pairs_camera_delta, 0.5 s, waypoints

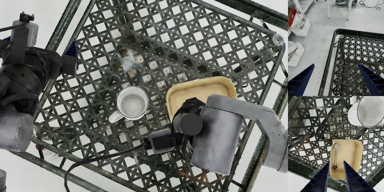R 106 66 998, -12 6 99, -28 -96 2, 34. L -201 -128 949, 21 -68 70, 97 24 -6, 103. Camera 1118, 0 -18 -98

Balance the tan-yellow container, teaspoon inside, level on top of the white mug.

R: position x=+52 y=+8 z=+8 rotation rx=+1.6 ry=+5.1 rz=+4.8
